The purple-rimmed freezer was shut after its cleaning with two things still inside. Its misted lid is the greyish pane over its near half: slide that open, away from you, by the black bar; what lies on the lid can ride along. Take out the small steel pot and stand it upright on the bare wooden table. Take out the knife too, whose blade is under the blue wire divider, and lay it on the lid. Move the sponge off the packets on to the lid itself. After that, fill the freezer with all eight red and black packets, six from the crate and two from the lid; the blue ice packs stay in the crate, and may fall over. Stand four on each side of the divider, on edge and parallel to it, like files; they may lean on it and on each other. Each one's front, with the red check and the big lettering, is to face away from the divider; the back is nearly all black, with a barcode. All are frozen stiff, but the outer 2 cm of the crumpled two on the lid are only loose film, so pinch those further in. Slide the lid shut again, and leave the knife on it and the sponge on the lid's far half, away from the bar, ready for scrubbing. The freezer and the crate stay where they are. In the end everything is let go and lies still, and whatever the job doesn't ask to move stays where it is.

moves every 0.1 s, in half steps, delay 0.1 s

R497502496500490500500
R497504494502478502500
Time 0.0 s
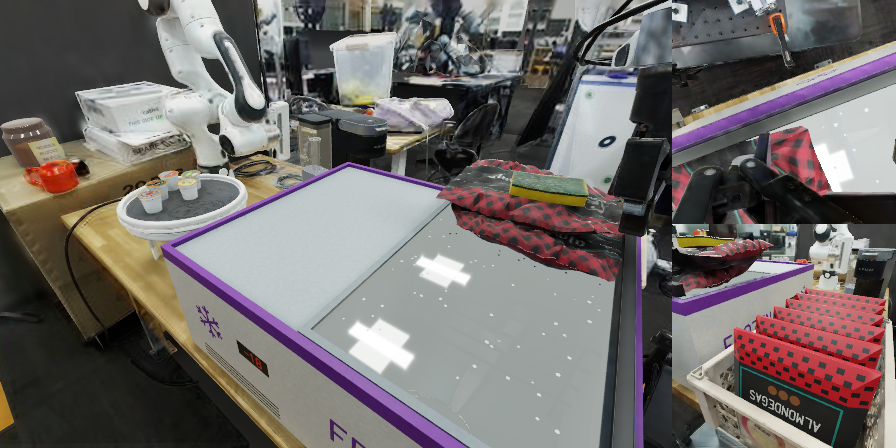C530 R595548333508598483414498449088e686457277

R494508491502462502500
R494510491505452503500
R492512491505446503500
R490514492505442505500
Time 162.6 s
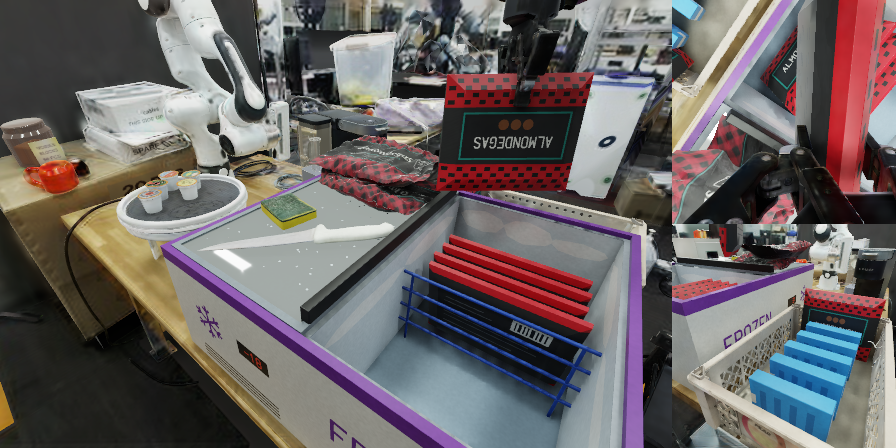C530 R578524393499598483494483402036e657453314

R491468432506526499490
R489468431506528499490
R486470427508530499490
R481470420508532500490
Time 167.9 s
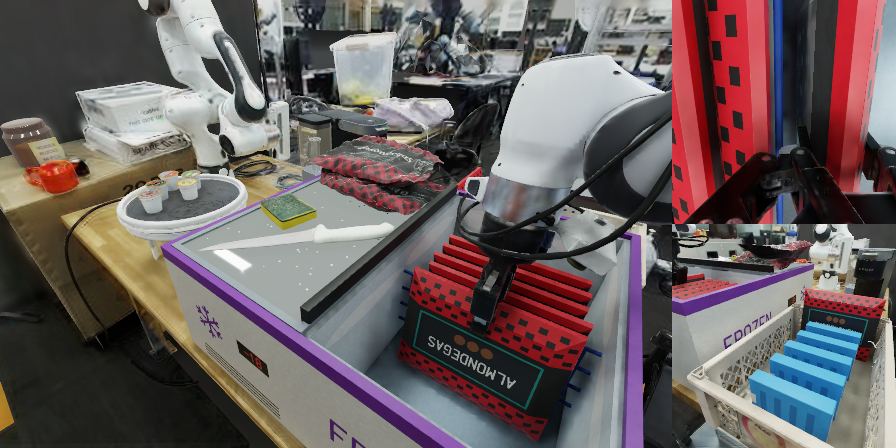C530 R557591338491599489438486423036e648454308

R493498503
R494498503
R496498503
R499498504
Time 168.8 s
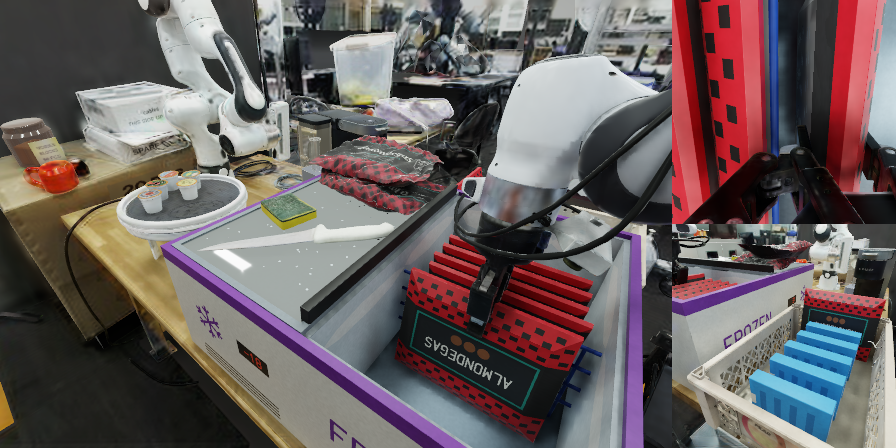C530 R556592338491599489438486422036e647454308

R503498504500500498513
R502498502500500498513
R506500499500500498506
R511506494
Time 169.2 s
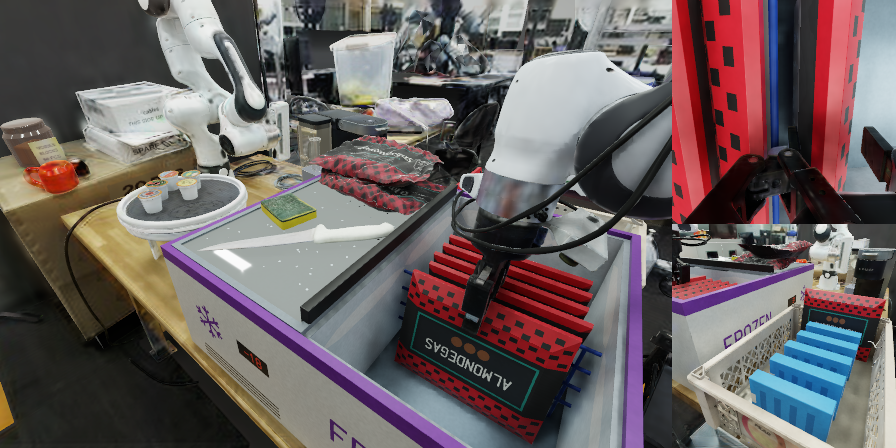C530 R555590339490599489438485423050e647454308

R513506492
R513506492
R513506492
R511506492
R511506494
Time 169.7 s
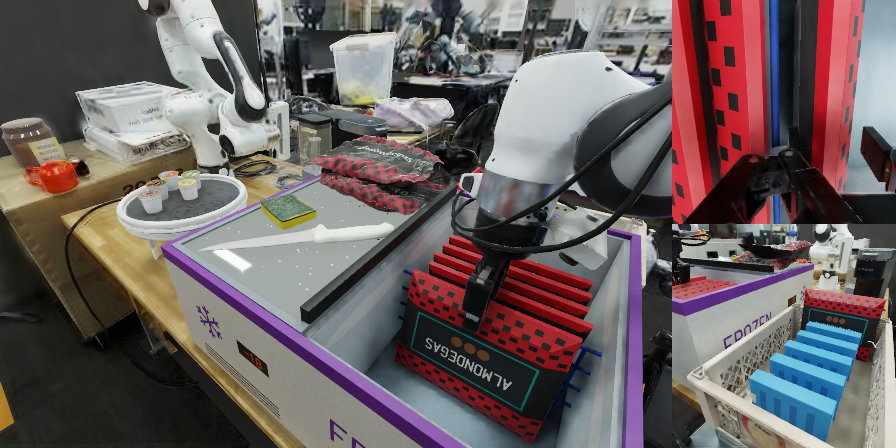C530 R555591339491599489438485423049e647454308

R509504496
R510478498
R513452502
R515420503
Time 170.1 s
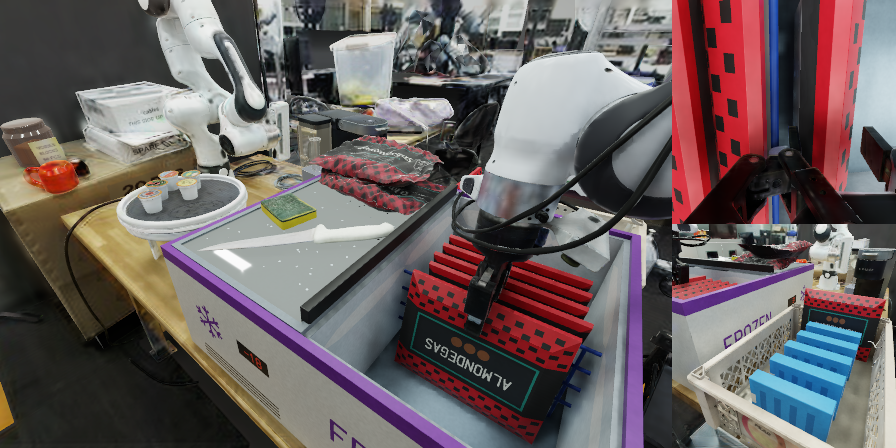C530 R557590338492599488439486422049e649454307

R509388506
R509362525503498504500
R512346541503492504500
R518380566503484504500
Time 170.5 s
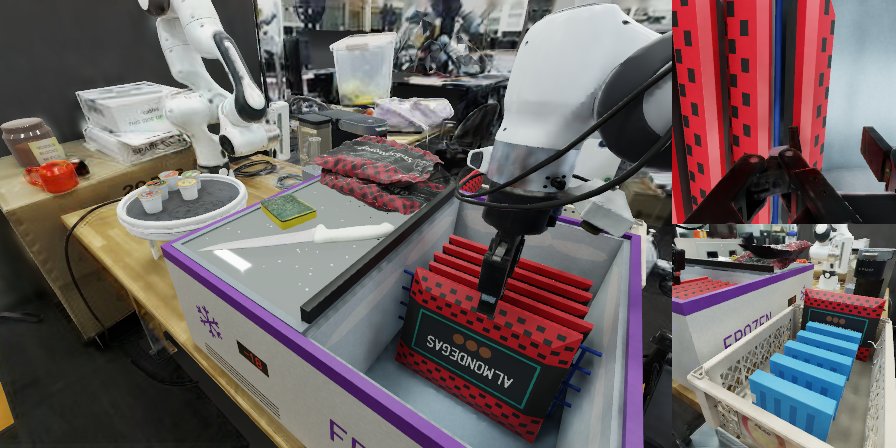C530 R559576339494599488441486421049e656452305

R524418585503476504500
R528456596503472504500
R518478576500478502500
R516484576500476502500
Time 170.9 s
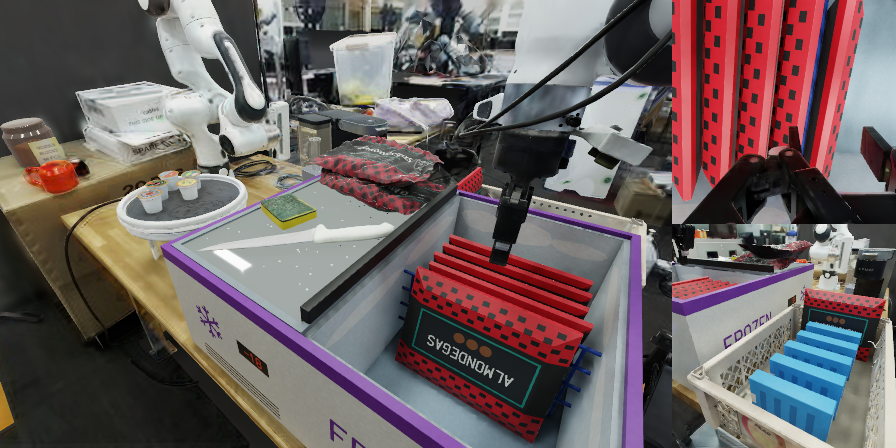C530 R564567351494599487450486414049e662452304

R513486581500472502500
R515484593500468502500
R509486580500476502500
R509486582500474502500
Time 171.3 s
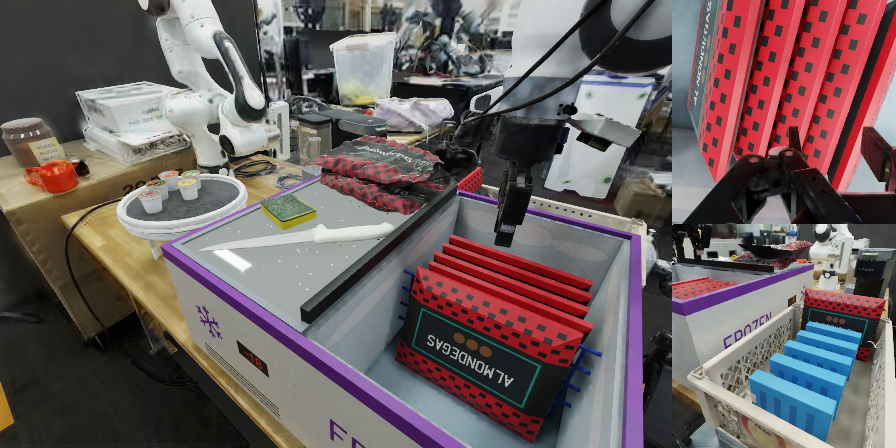C530 R569566361496599486463485408049e661452306

R510486586502472502500
R514484597502468502500
R509484582500476502500
R509484584500474502500
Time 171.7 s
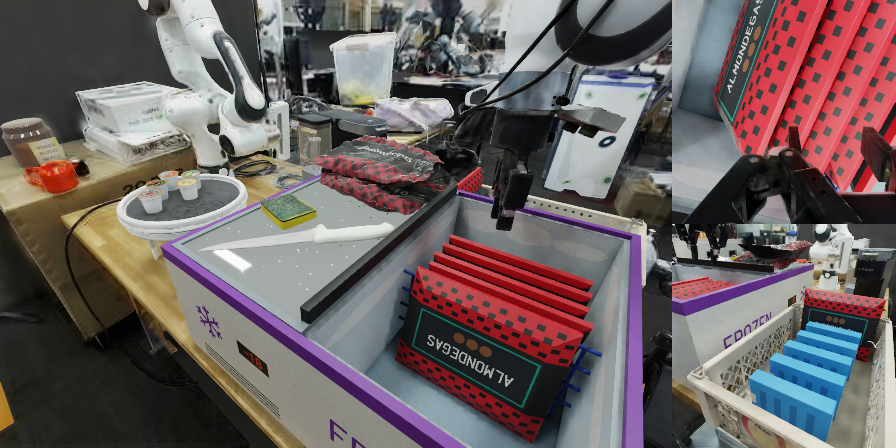C530 R573566372498599485475485404049e658453309

R510484588500472502500
R512484599502468502500
R508486584502476502500
R508488588502474502500
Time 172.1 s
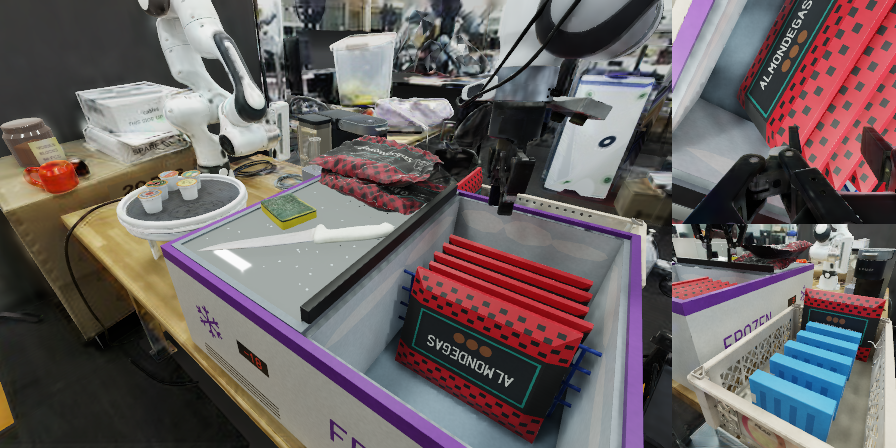C530 R577565383499599485489485402049e655453313

R507488590500472502500
R511488602500468502500
R506488586500474502500
R505490591502474502500
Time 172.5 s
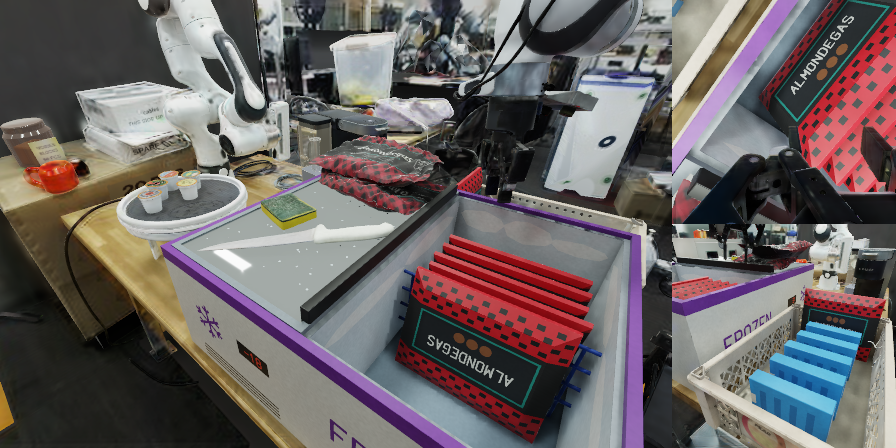C530 R581565394501599484502484401049e652455318

R503492595502472502500
R507492604502468502500
R502490587502474502500
R503492593502474500500
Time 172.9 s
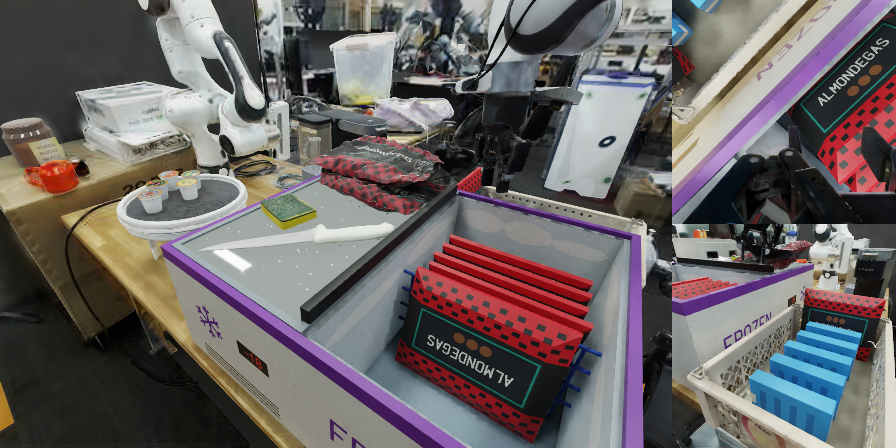C530 R584565405503599484516484403049e647458324

R502494597502472500500
R504494607502468502500
R499494592502474502500
R500496596502474502500
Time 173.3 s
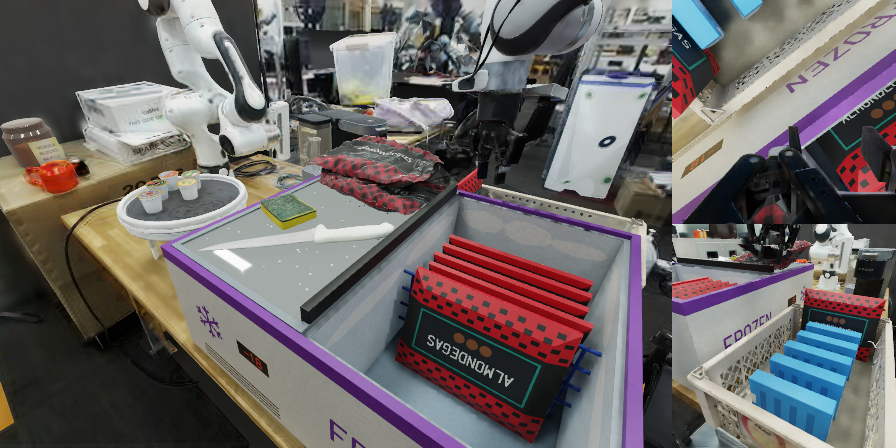C530 R587566417505599485529484406049e643461330

R498496598502472502500
R500494610502468502500
R499494592502474502500
R500496596502474502505
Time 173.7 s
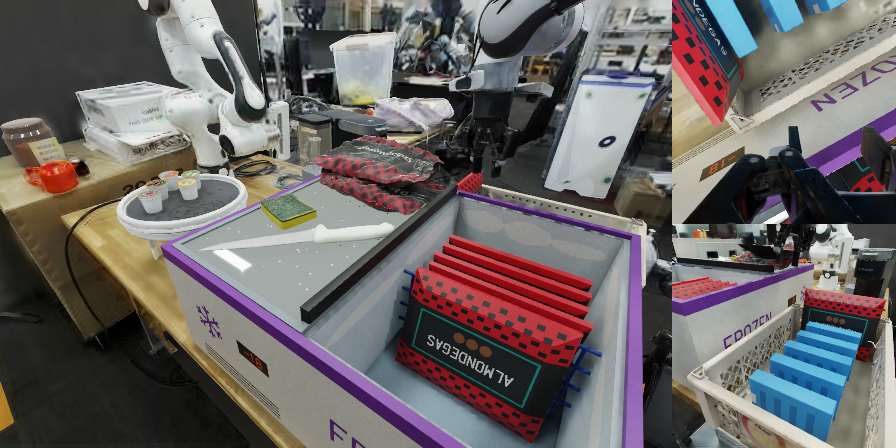C530 R589567428507599485541484410049e640466337

R498496600502470502505
R500496610502468502500
R495494593502474502500
R496496596502474502500
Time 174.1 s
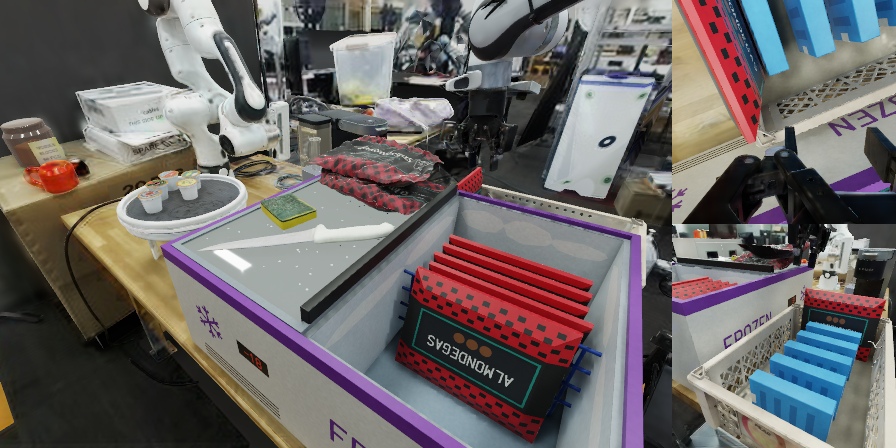C530 R592568440509599486553483417054e637472344

R494496601502470502500
R497496613502468502500
R493496595502474502500
R493504595503474504500
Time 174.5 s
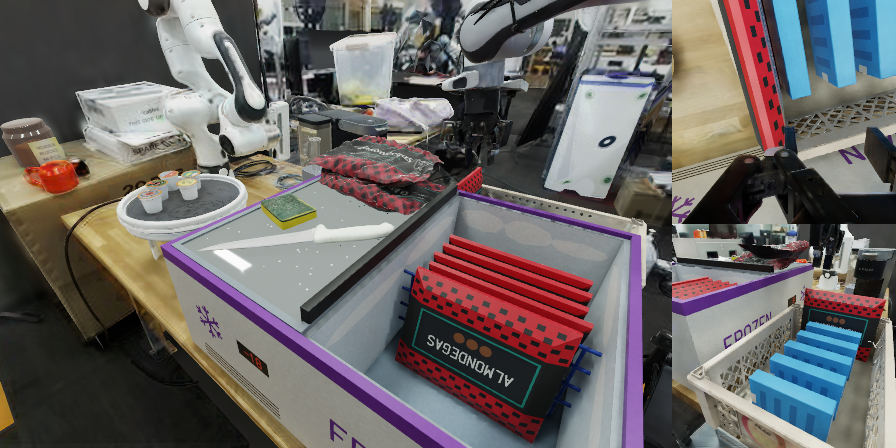C530 R594568451512598487564483425054e635479352

R490510589503474504500
R490510587503476504500
R489508581503478504500
R487504570503482504500
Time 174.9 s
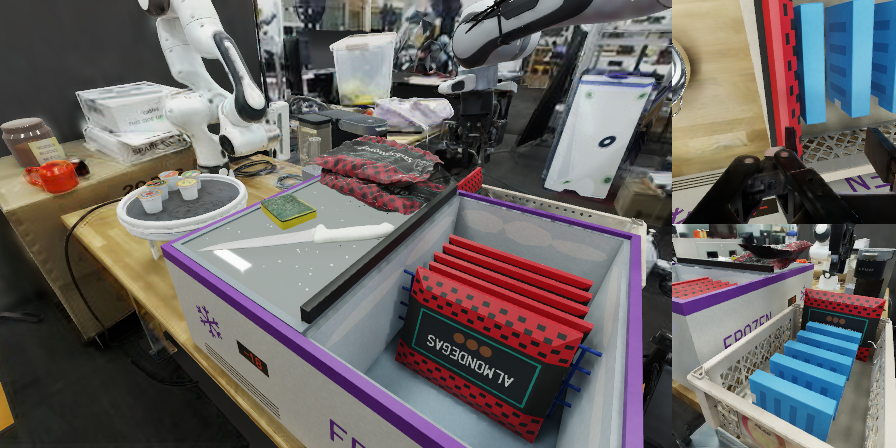C530 R596571461513598488572482433054e634488359

R484508554503486506500
R481510540503490506500
R481510530503494506500
R482508526505494505500
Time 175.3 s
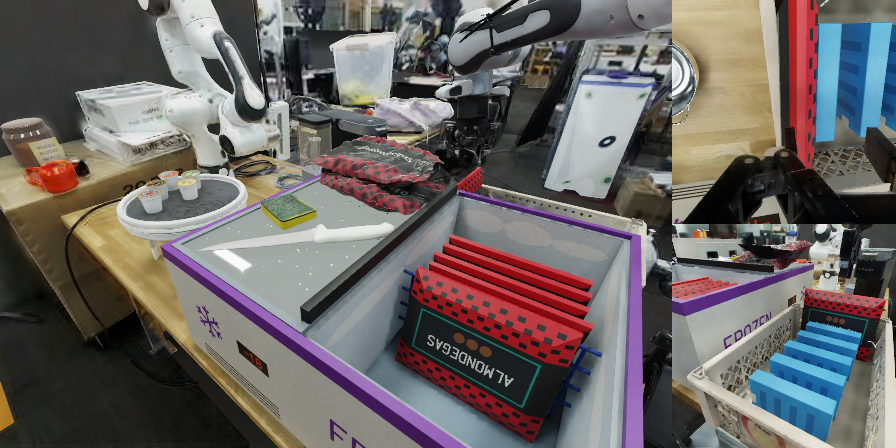C530 R597575465514598488575481436054e633494364

R482506524505496505500
R482504524505496505500
R480506526505496505500
R482502526505496505500
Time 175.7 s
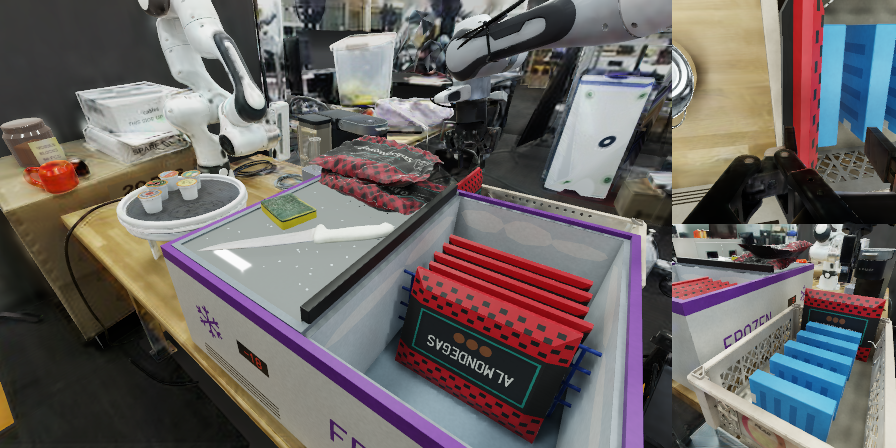C530 R597578465515598487575481437054e633496364

R482498526505496507500
R482494524505496507500
R482490522507496507500
R480488522507498507500
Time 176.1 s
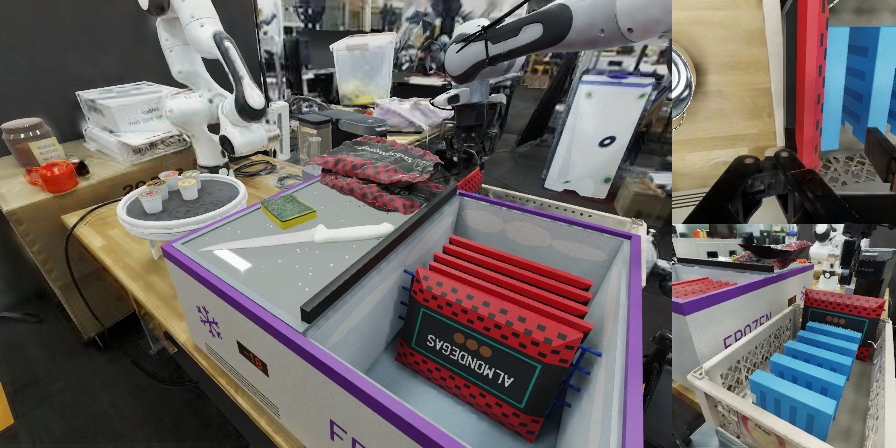C530 R597579466515598487575480437054e633498365

R480488522507498507500
R483490519505498505500
R490494514
R496500509
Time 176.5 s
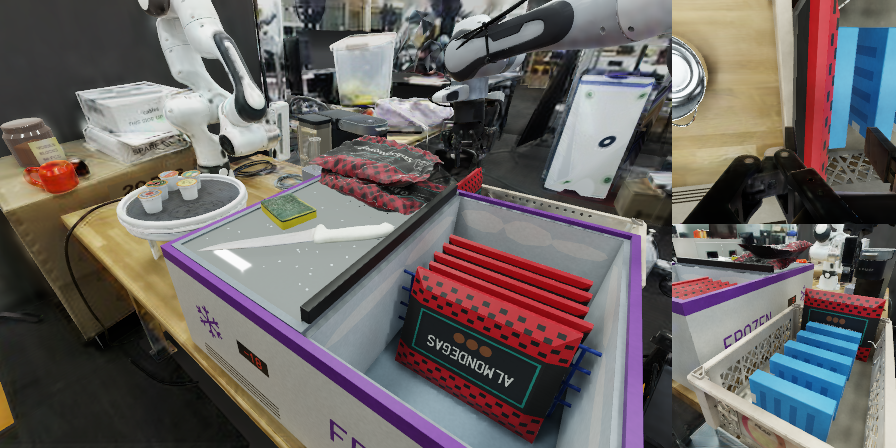C530 R595577468512599489576484438054e633498365

R499504504
R498504502
hold
hold
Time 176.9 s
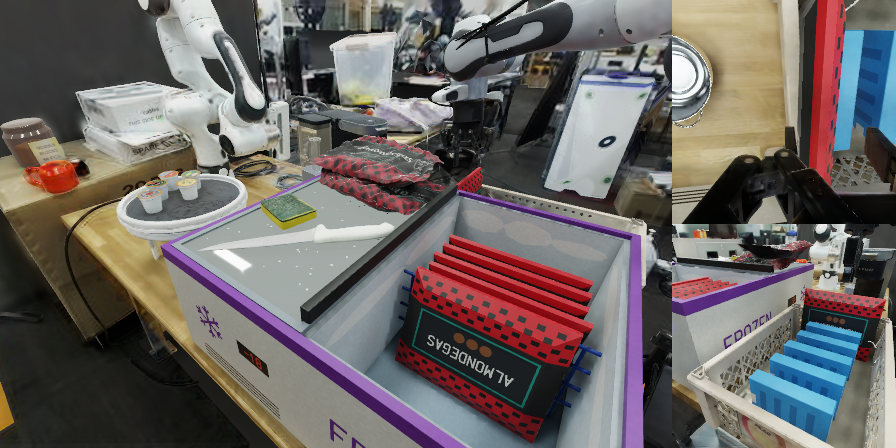C530 R594578469512599490577484438054e633499366

hold
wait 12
R504524489
R507548482500504500500
R508570478
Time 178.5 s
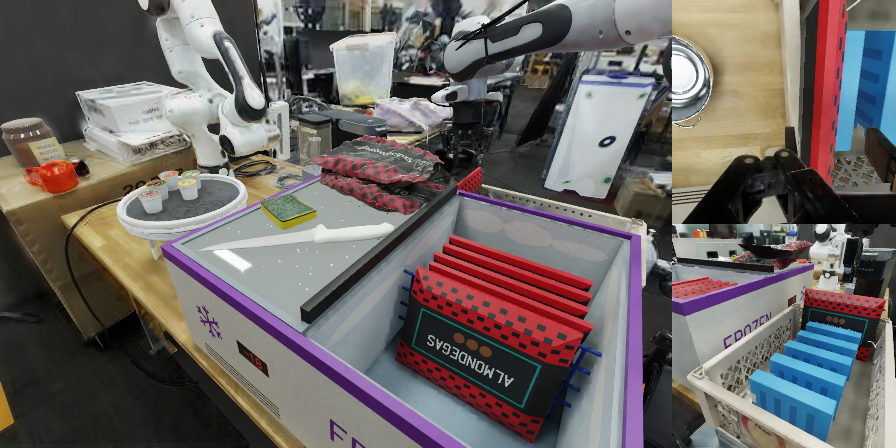C530 R595580469512599489577484438054e633499366

R508574476
R506564477
R504548479
R503534481
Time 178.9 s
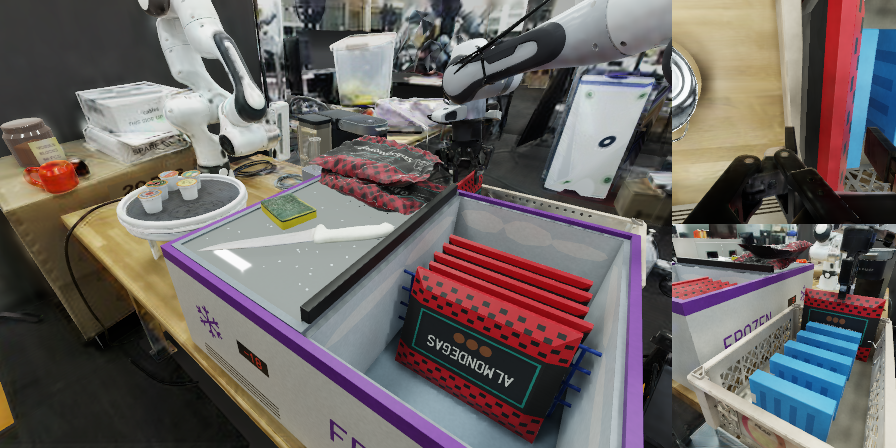C530 R596591467513599489576483438054e633499366

R501524484
R501518486
R501516486
R502510487
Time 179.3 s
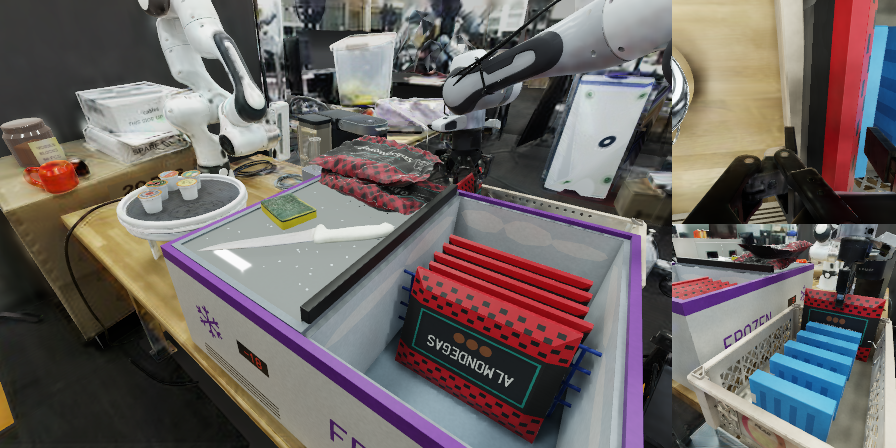C530 R596595466513599489576483438054e632499366

R502510487
R500510490
R500512490
R500508490
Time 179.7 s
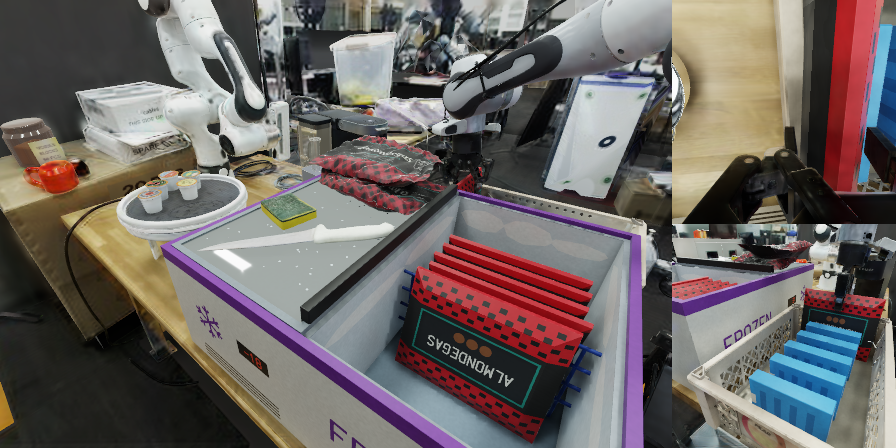C530 R597598465513599489576483438054e632499366

R500504492
R499500492
R499498494
R499498494502504502460
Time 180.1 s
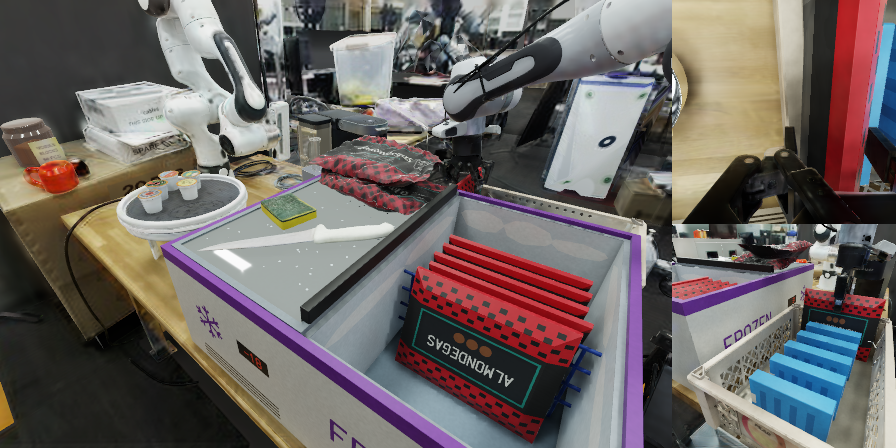C530 R597598465513599489576483438054e632499366

R499498494502504502460
R499498492502504500460
R499496492502504500460
R499498492500504500464
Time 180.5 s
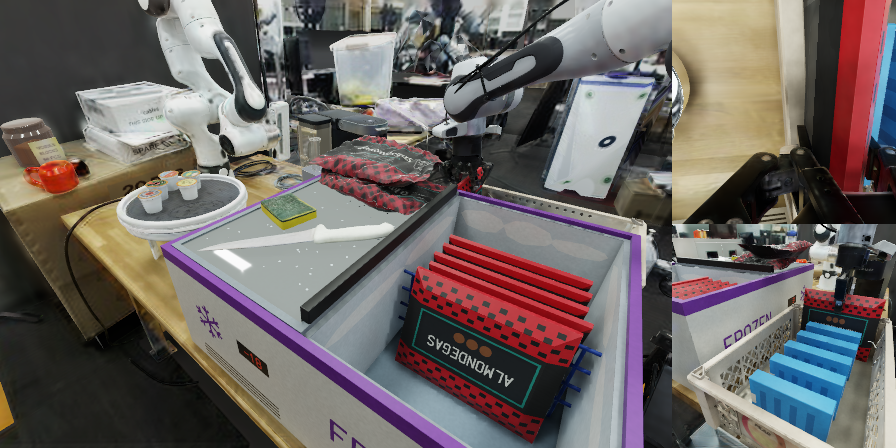C530 R597599465512599490576484437037e633498365

R499498494500502500464
R497498496500502500464
R497498496
hold
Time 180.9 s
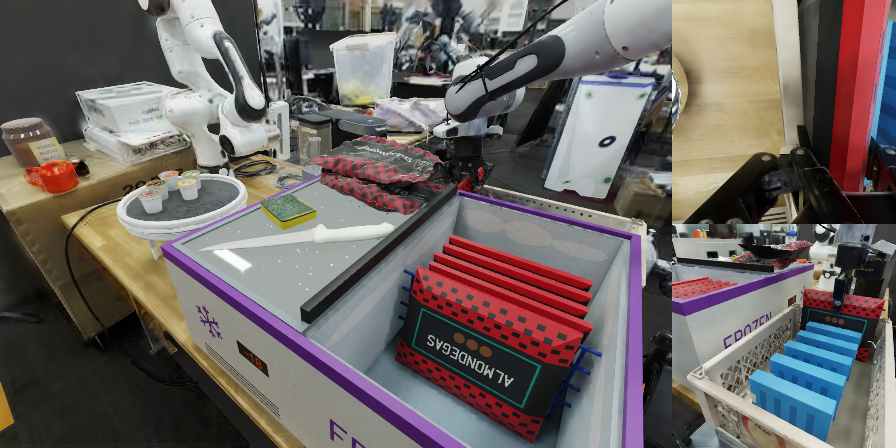C530 R597599464512599490575484436037e633497365

hold
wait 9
R497468507
R494438509
R488390514
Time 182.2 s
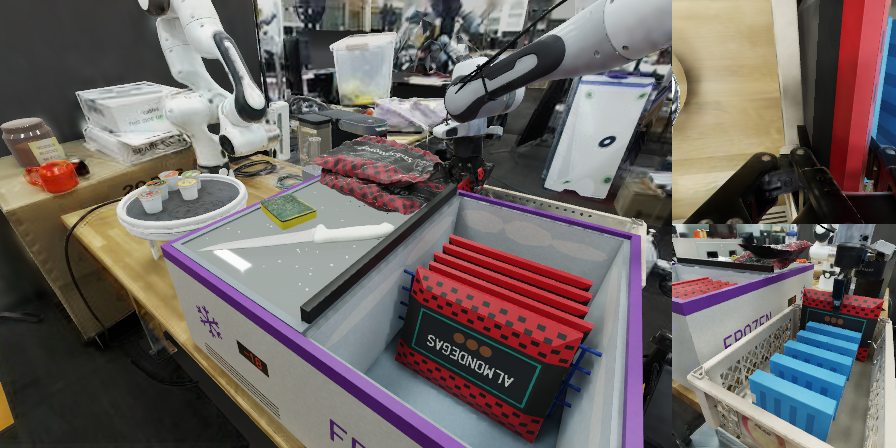C530 R596598464512599490575485436037e633496364

R483350517
R487324517
R492316514500504498490
R513324495500514498490
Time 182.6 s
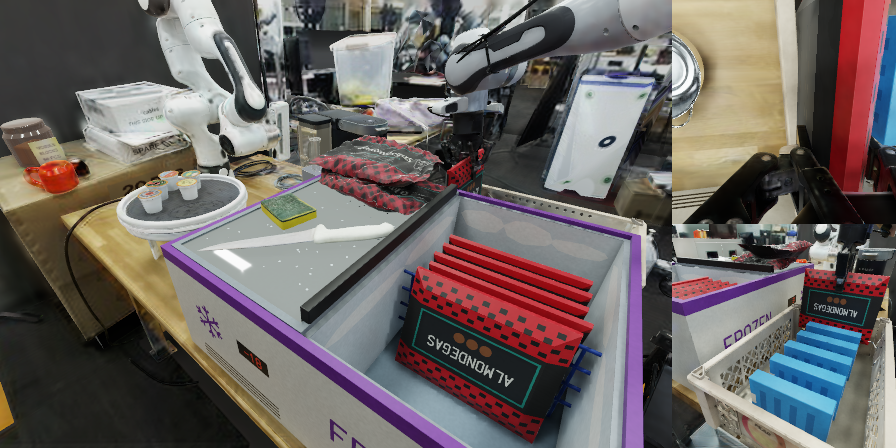C530 R593577465511599489575485436036e634493363

R531336480500522498490
R553348460500530498490
R567354445500536498490
R567360424500540498490
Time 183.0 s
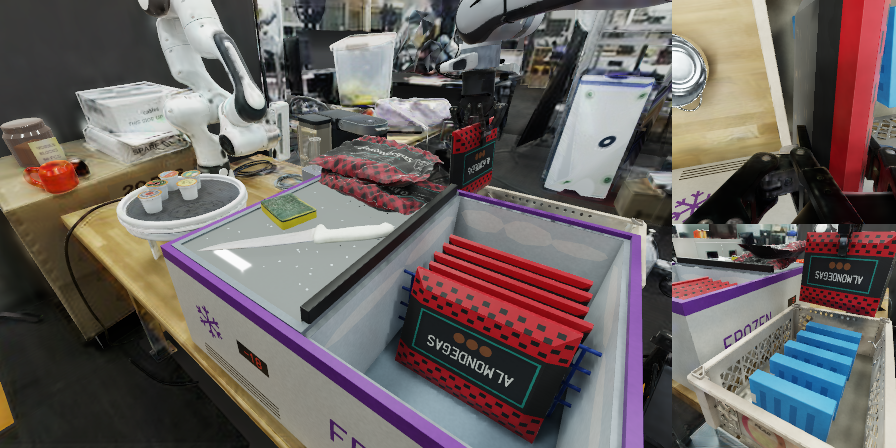C530 R597555461510599489566485427036e637485358

R562364405498542498490
R542374384498544498490
R524382369498546498490
R503406373498540498490
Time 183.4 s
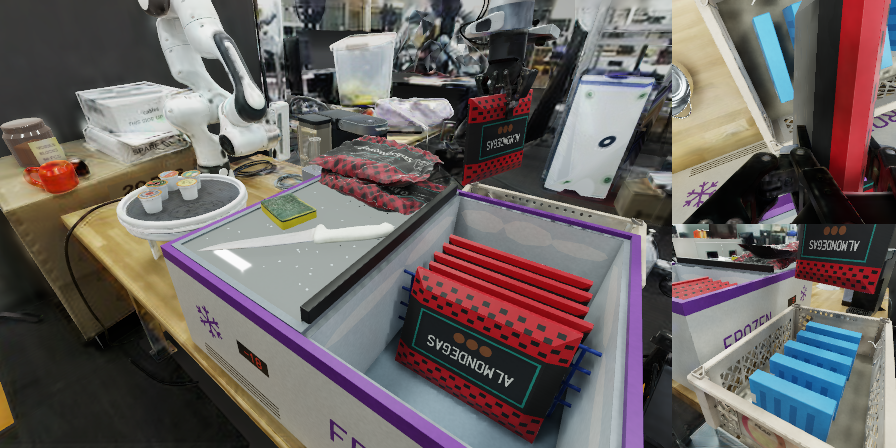C530 R603537448508599486548484414036e642472347

R492428381498534498490
R488444392498530500490
R494462424500524500490
R491466430500522500490
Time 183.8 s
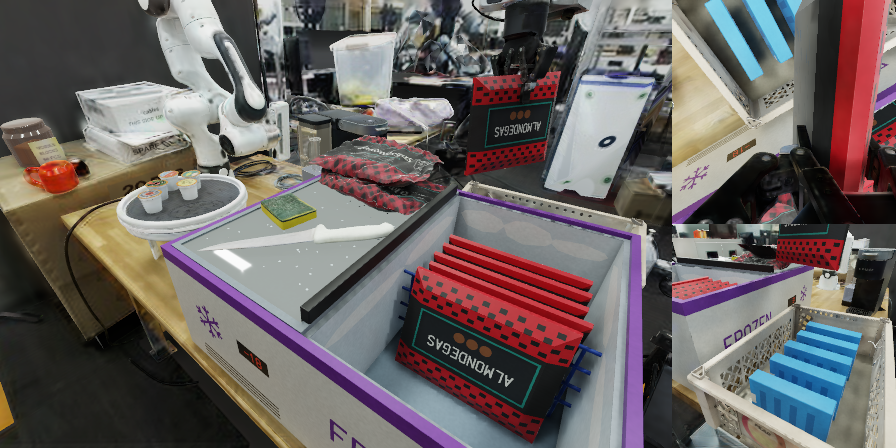C530 R600528432506598484534483408036e647463336

R485464430500524500490
R476460425502524502490
R478462439502520502490
R474462436503520504490
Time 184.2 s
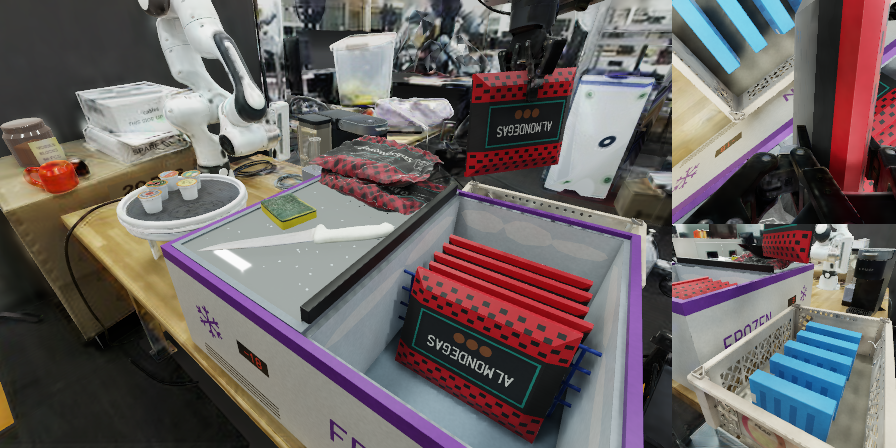C530 R597525421506598482523481405036e650459329

R471462432503522504490
R466464425503526504490
R471468440503520504490
R466470437503520506490
